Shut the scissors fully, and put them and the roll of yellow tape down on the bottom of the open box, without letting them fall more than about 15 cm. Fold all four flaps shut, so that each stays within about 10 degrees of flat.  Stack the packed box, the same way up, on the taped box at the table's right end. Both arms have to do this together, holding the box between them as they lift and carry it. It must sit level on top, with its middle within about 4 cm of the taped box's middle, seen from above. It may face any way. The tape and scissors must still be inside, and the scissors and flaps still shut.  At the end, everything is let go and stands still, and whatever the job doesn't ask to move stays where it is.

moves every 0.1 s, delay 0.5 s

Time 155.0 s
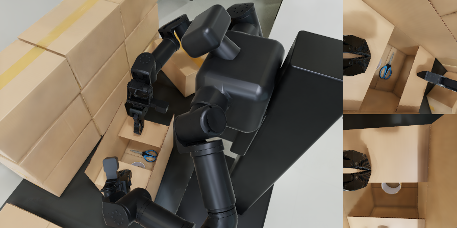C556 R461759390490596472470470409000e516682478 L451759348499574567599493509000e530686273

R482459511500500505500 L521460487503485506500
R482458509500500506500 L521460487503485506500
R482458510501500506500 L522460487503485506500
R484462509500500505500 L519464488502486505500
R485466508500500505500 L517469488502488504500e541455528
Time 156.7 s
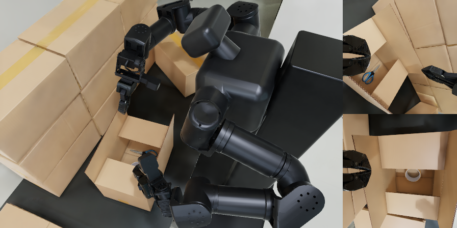C556 R447725398477593472475467409000e513668484 L469724339455562564585508552000e582663296

R490500500499499500500 L513502495e500473500
R488500502 L515502493e498466498
R488500502 L518504494
R488500501 L517503494500499499500
R488500501 L515502494e496473500
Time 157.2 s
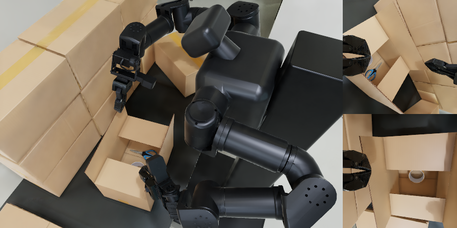C556 R442725400477593473475467409000e512667483 L474724337455562564585508552000e583650295

R489500501 L515503493e494472498
R490505501 L514507495
R491509501 L511510496
R491512502 L508509497500499500500e490487491
R491512501e494496493 L507508496e486483487
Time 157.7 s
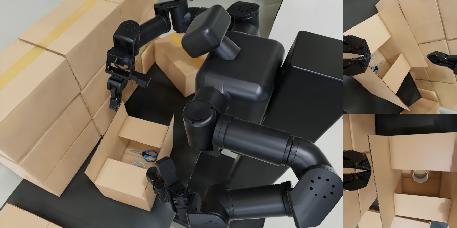C556 R437725401477593472476466409000e510665481 L481723335454561564585509552000e583639296

R491512501500499499500e494496492 L512511497
R493509501 L508508497
R498510499 L500508499e485493484
R504513497 L494511501e478494476
R508515496 L496513503
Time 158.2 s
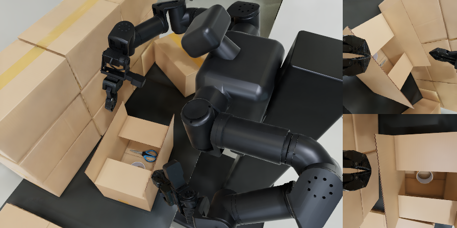C556 R432728403477593471476466409000e508665478 L485726333453561564584509553000e581632294

R508515497 L493512503
R507516498 L491512503e482504481
R507516498 L491511503e479503480
R506512498 L497509502
R508509497 L494508501
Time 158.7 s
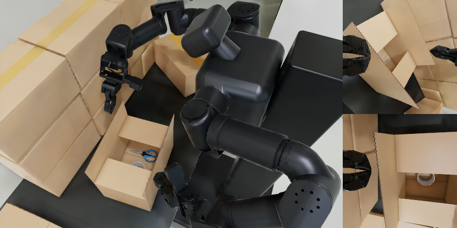C556 R430733403477593472477466409000e507665477 L486731333454562563584509553000e574629286

R510507496 L490509502
R513508496 L488509503e488510489
R513509497 L488509503e488511489
R512509497 L489509504
R512509497 L488509504
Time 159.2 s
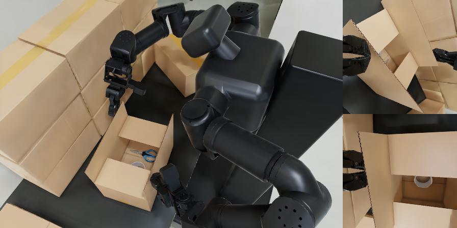C556 R433739402477593471477466409000e509668477 L483736334454562564585508553000e567632279

R512508497 L488508503
R510507498 L491506502
R510508498 L491507502
R510510497 L490510502
R512512496 L489510503
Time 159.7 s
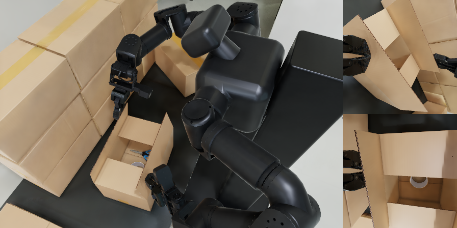C556 R439742400477593471477466409000e511671479 L477741336454562564585508553000e563638275

R513512496 L489510503
R513512497 L489510503
R513512497 L489510503
R513512496 L488510503
R510509497 L491508502e497513499
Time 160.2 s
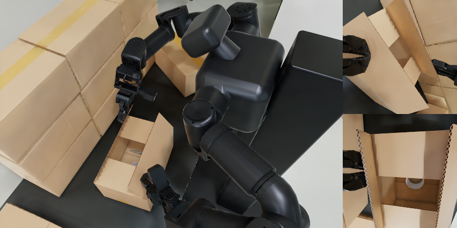C556 R443745399477593471477466409000e513674481 L472745337454562564585508553000e559644272

R510509497 L492508502e497513500
R510510497 L491509502
R512512496 L489511502
R512512496 L489511503
R512512496 L489511503
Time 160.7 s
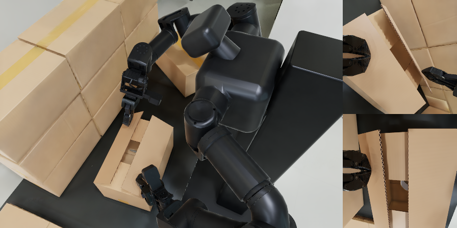C556 R448750397477593471477466409000e516677482 L467749339454562564585508553000e554651269

R512512496 L489510503
R512512496 L489510502
R512511496 L489510503
R512511496 L489511503
R508508497 L493507502
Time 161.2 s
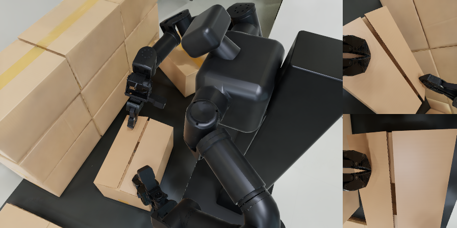C556 R453754396477593472477466409000e518680482 L463754341454562564585508553000e551657268

R508500504499500500500 L494500493497501501514
R511494511498499501500 L492495485495504502510
R513487520497499502500 L487488478492507504526
R513481525496500502500 L484482477491509507520e499489498
R513478529495500503500 L482479476491510508533e500490498
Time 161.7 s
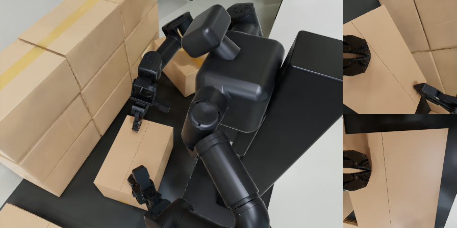C556 R457758394477593472477466409000e521682483 L457758343454561564585508553000e546663267

R513477531495500503500 L480477474491510508525
R514477532495500503500 L479478472490510508535
R513477532495500503500 L479478472490510508525
R512480529496500503500 L482480475491509507531
R510481526497500503500 L483482477492508506521
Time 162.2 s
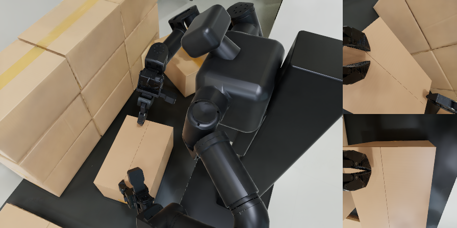C556 R464752402475591466479461410000e529680492 L452753335457565563589520541026e544659266

R506489515 L490490487495504503513
R500496507 L495497494498501501505e501503501
Le502504501
hold
hold
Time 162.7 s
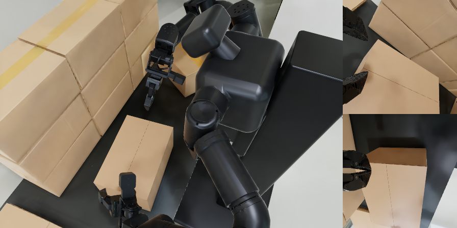C556 R471741416471586458483452414000e545672505 L443742323459569560591537520071e542655265

hold
hold
hold
hold
hold
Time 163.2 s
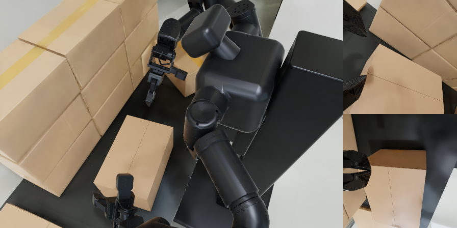C556 R472740418471586457483451414000e548670507 L441740321459570559591539517080e542655264

R500506500501500503500 L500505501498502503500
R500512500502500506500 L500511501495505506500
R503512499501500503500 L501509501497504504500
R504513498501500503500 L500508502497504504500
R500515499502501506500 L499511501495505506500
R504518498501501506500 L499512503495506506500
R505514498501500504500 L499509502496505504500
R505515499501500504500 L499510502496505505500
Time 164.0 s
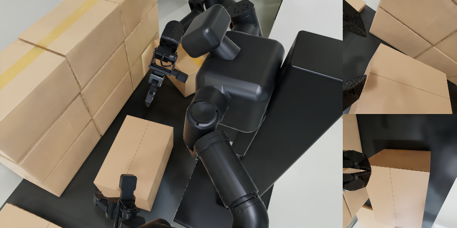C556 R471741419466584459486452413000e550671507 L442743321458570557589544511080e541655264

R502515499502500506500 L499512502495506507500
R505518499502500505500 L500514502495507506500
R505515498501500504500 L500511502496505505500
R504515499501501503500 L499511501497504504500
R503516498501501503500 L500513502497504504500
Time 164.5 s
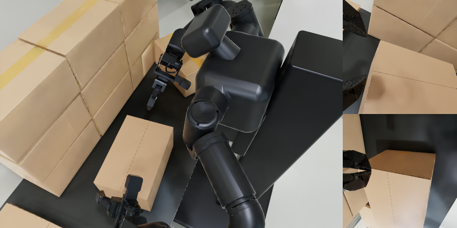C556 R470747418457581461491453412000e554675506 L441748321456571555585553499080e539657264

R504518498500500502500 L499514502497504504500e496509501
R504518498500500502500 L500514502497504503500
R502518499501500503500 L498513502497503504500
R503517497501500503500 L499513502497503504500
R503517497 L500514502
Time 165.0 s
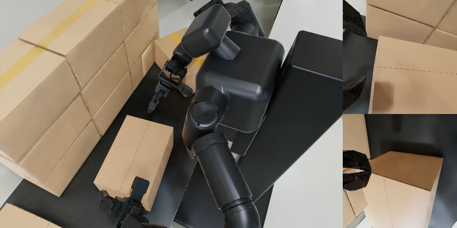C556 R470753419448578464495455411000e557678505 L441755321455571554579560487080e536659264

R503518497 L499514501
R501517498 L499514501
R501517498 L499515501
R501517497 L500515501
R502517497 L499514501
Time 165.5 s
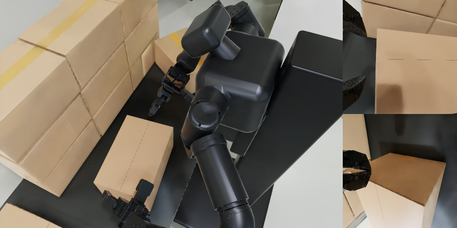C556 R470761419444575465498457410000e559682504 L442762322453571553574564479080e534662264

R502517497 L499514501500501501500
R502511498 L499508501
R501510495 L501508504
R499512492 L501510507
R499514490 L502512509
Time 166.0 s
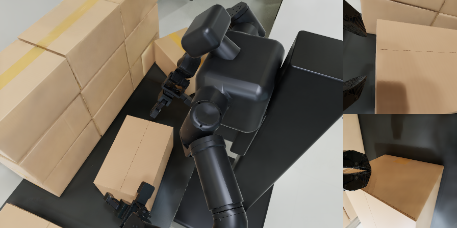C556 R470768418444575465498457410000e559685502 L442770322453571553573564479080e530665264

R500510492 L500507506
R499505490 L501502508
R498502486 L501500510
R499501489 L502499510
R499501488 L502499510
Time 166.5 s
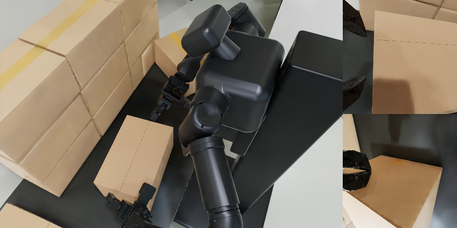C556 R470774417444575466497457410000e557688500 L442775323453571553573565478080e528668264

R498501485 L504498513
R499500484e498509492 L504497513
R501487485e501503498 L505487513
R503475485497498501500 L506476513502502499500
R501466485497498502500 L504469513503502500500
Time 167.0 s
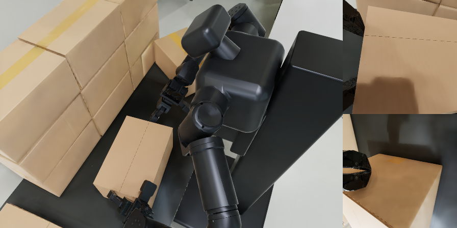C556 R469776414444575466497457410000e555690497 L442777326453571552573565478080e528669265

R499464487497498501500 L503467515503502500500
R500476486497498501500 L504478514503502500500
R499486487497498502500 L503488515503503501500
R501492487497498501500 L504494515503503500500
R501493487497498501500 L504494515503503500500e502503501
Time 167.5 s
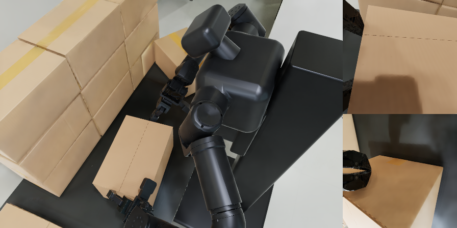C556 R468773413444577469495459409000e555691497 L443773325452573549573564477081e531668265

R500493487497498501500 L504494515503503500500e502503501
R500493486497498501500 L504494514503503500500
R501493486497498501500 L504495514503503500500
R501493486497498501500 L504495514503502500500
R501493486497498501500 L504495514503502500500
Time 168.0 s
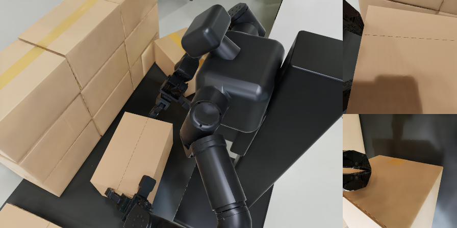C556 R468767414444577469495459409000e555689499 L442768325452572549574564478081e533665264

R501493486497498501500 L505495514503503500500
R501493486497498501500 L504495514503503500500
R501493486497498501500 L504495514503503500500
R501490490497498501500 L505492519503503500500
R502487495497498501500 L506489524503503500500
R502485498497498501500 L506486528503503500500
R502485497497498501500 L506486528503503500500
R502485495497498502500 L506486527503503500500
R506475509497498502500 L510477541503503500500
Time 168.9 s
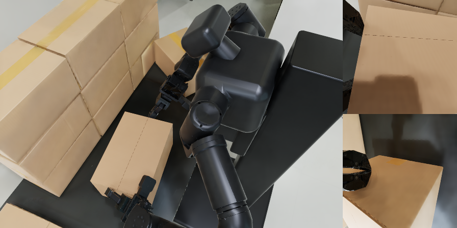C556 R468767414444577469495459409000e555688499 L442767325452572550573564478081e534666265

R510465523496498501500 L512468556503503501500
R511461535497500502500 L514461567505505501500
R513461536 L516460568505506500500
R515461534498500501500 L516460567505506500500
R515461535498501501500 L515459568505507500500
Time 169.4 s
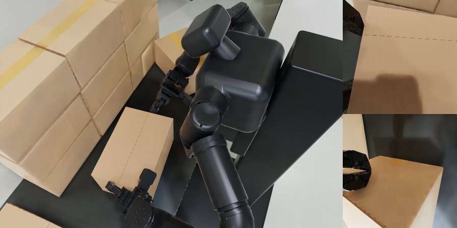C556 R470763420444577469495460409000e559683503 L443764332452573549574563477081e535666265

R516462533498501502500 L515458567506509500500
R517463533498502502500 L516458568507510500500e472523504
R519463531497502501500 L517459566507510499500e466526507
R518462531497502501500 L517458567508511499500
R519463529498502501500 L517456566508512499500
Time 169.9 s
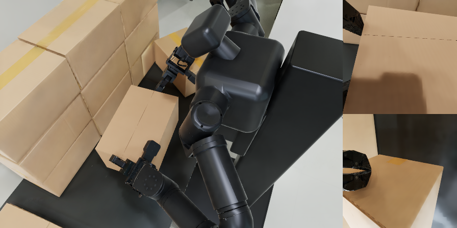C556 R476747442443577470492459409000e576665511 L447749355454573550573563476081e534669266

R520464527498501501500 L519457564509513499500
R520464526497501502500 L519456563509514499500e455528525
R520463527496502502500 L519457562509514498500e459534533
R519464528496503501500 L520456563511514498500
R519465526496502501500 L520458561511514498500
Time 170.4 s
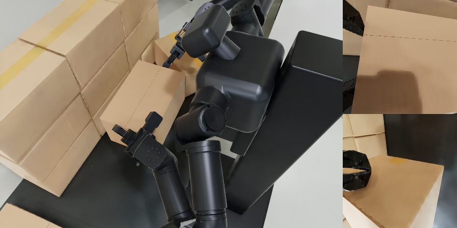C556 R486731466441577475485460410000e597646508 L451734381461571559572563471082e517680269

R512476511496500502500e512484487 L516470545508511499500
R505486498496499502500e505489493 L513481529506508499500
R505495490495498500500 L514489521504506498500
R504495490495498501500 L514490520504506498500e498514518
R503493490495497501500 L513489520504506499500e499514518
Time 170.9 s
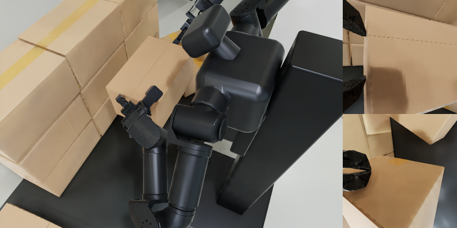C556 R497715489439577481478461411000e613633499 L456717408477565572569563465082e496693282

R503493490495497501500 L514489520504506499500
R502493490495498501500 L513488521504506499500
R502493490495498501500 L513489520504506499507
R502495490495497502500 L514491520504506499500
R502497490495497502500 L515494520504506498500
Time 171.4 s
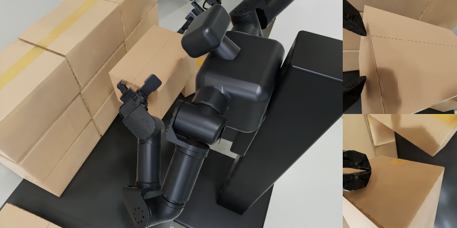C556 R502709498438577484475461411000e617628494 L458711419484562577568564463083e489700293

R503499491495498501500 L516495520504506498500e503510515
R503500491495498501500 L516496520504506498500e503511515
R503500491495498501500 L515496520505506498500
R502499491494497501500 L515495520504506498500
R502499491494497501500 L515495520504506498500
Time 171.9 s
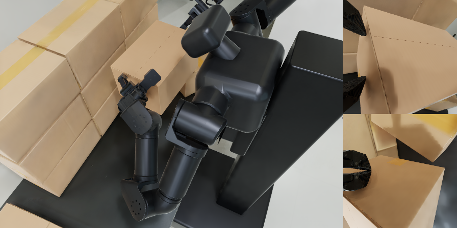C556 R505707504437577486473462412000e619627492 L460709426489559580566564462084e486704300

R501500492495498501500 L515494520504506498500
R502501492495498502500 L516496520504506498500
R502501492495498502500 L516496520504506498500
R501501492495498501500 L516496520504506498500
R500500493495498501500 L516495520504505498500
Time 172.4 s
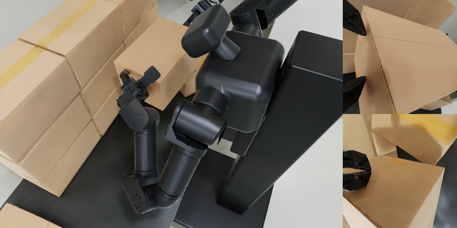C556 R509707510437577487471461412000e620626491 L462709434494557582566564460084e486707306

R501501493495498502500 L517495520504506498500
R501502493495498502500 L516495520505506498500
R500501493495498501500 L516496519505506498500
R499501493496498501500 L516496519504505498500
R500502493496497502500 L516496519503505498500
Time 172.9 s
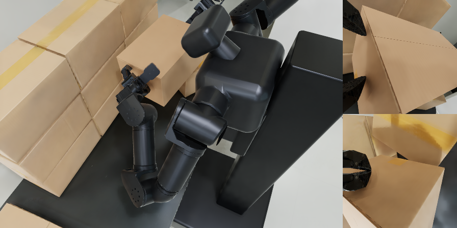C556 R513708516437577488469461413000e621626490 L464710441500554584565564459084e485709311

R499502493495497502500 L516495519504505498500
R499501494495498502500 L517494519504505498500
R499502494495498502500 L517495519504505498500
R499503494495498501500 L517495520504505498500
R499502494496498501500 L517495519504505498500
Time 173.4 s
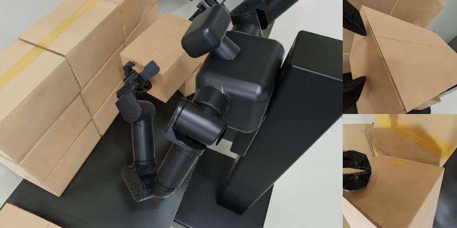C556 R516709522437577489468462414000e621626490 L466711448505552585564564458084e485711316

R498503494496497502500 L517494519504505498500
R498502494495497502500 L516494519504505498500
R498503494495498502500 L517494519504505498500
R498503494496498502500 L517495518504505498500
R498503495496497502500 L517494519504505498500
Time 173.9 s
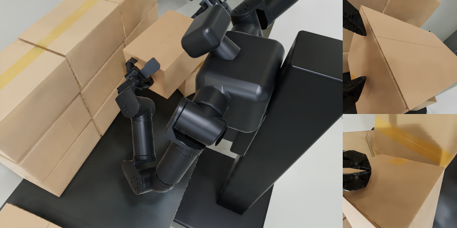C556 R520710528437577490466461414000e621626490 L469713455509549586564564457084e484712322

R497502495496497502500 L517494519503504498500
R496503496496498502500 L517494519503504498500
R496503495495498502500 L517494518504504499500
R496503495495497502500e493499506 L517494518504504499500
R496503495496497502500 L517494518503504499500
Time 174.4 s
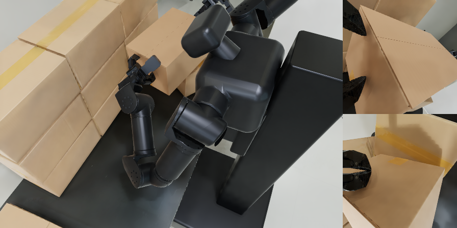C556 R524711534436577491465461415000e621626490 L471714462514547587563564455084e483712327

R496503496496497501500 L517493518503504499500
R496503496496497502500 L517493518504504499500
R495503497496497502500 L517494518504503499500
R495503497496497502500 L518494518503503499500
R495503497496497502500 L518493518503503499500e493496512
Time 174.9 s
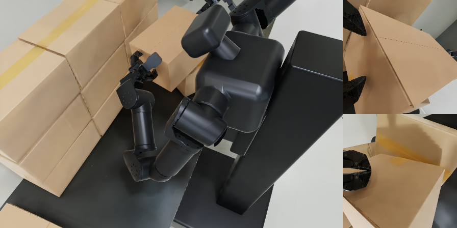C556 R527712540436577491464461415000e619626492 L474715469517546587562564455084e483713333

R495503497496497502500 L517493518503503499500e491494511
R494503496495497502500 L517494517502504499500
R494504496496497502500 L517494517503503498500
R495503497496497503500 L519493518503503498500
R495503497496497503500 L519493518503503499500e494495512
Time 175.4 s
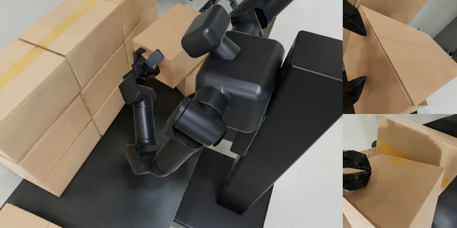C556 R531713547437577492464461415000e618627493 L477716476519544588562564455084e483713339

R495504498496497502500 L518492518503503500500e492493512
R493504497496497502500 L518493517502503500500
R493504498496497502500 L518493517502502499500
R494503499496497503500 L519492518503502499500
R493503499496497503500 L518492518503502499500e494494512
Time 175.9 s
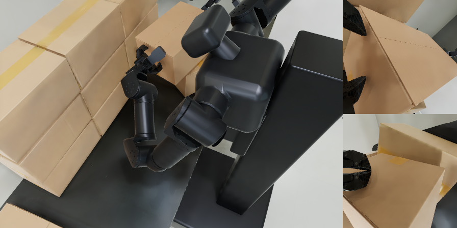C556 R535714553437577492463461416000e616628495 L480717483521543588562563454084e481711344

R493504498496497502500 L518492517503503499500e491492512
R493504497496497502500 L518492516503503500500
R493504498497497503500 L518492517503502499500
R493504500497497503500 L520491518503503499500
R494505499496496502500 L519491518502503499500e494492514
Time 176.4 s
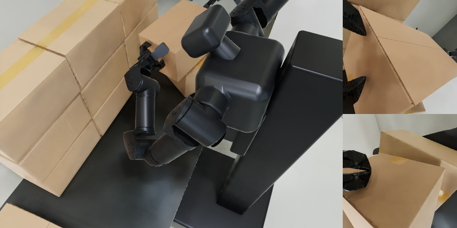C556 R538715559437577492463461416000e613630498 L483719490521543588562563454084e479710349

R493504499496496502500 L519491517503502500500e492490514
R492504499496497503500 L518490517503502500500
R492504499497497503500 L519491517503503499500
R493505499497497502500 L519491517503502499500
R493506499496497502500 L520492516503502499500
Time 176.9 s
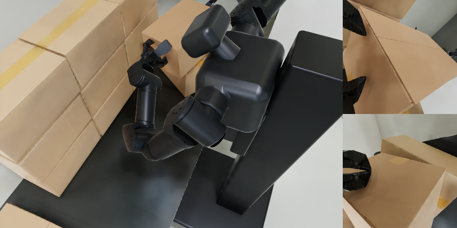C556 R542716565437577492463461416000e611632500 L486720496522543587562563453084e478707354

R492507499496497502500 L520492516503502499500e495490514
R492508499497497503500 L519493516503502499500e493488514
R491508498497497503500 L518493516502503500500
R493510499496497502500 L519493517503503500500
R491507495496497502500 L518490512503503499500
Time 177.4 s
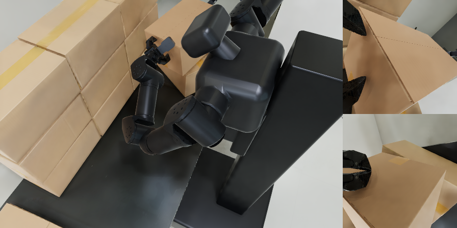C556 R545717571437577492463461416000e607635503 L489722502521543588562563454084e477704360

R487510492497497503500 L515494508503502499500
R486514490497496503500 L514498507503502499500e495494504
R487515489496497502500 L515498506503503499500e493493503
R486515486496497502500 L512498504503503500500
R484516486496496503500 L511500503503502499500
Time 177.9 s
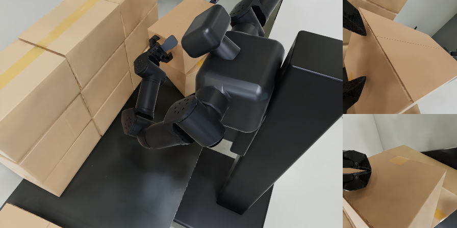C556 R548720577437577492462460416000e603639505 L492724508521544587562563453084e476701365

R489512491497497502514 L509497499502502499500
R492506494498498501505 L505493494
R496502498499499500500 L502491491e489495491
R498501502 L500492492e488493492
R503492508502501499516 L495486492501500500514
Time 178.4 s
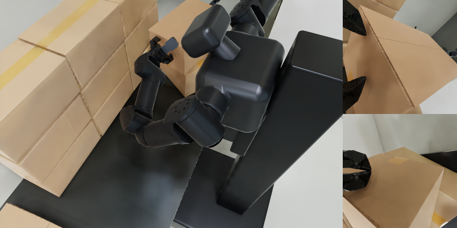C556 R549724579437577493462461416000e601641507 L493728509521543588561564454085e474700365

R507485512504503497516 L493481490
R508477511505503497533 L493475492
R506474510505503497526 L494472494501500500496
R506473508504503497538 L495471495
R505473509504503498527 L494472495
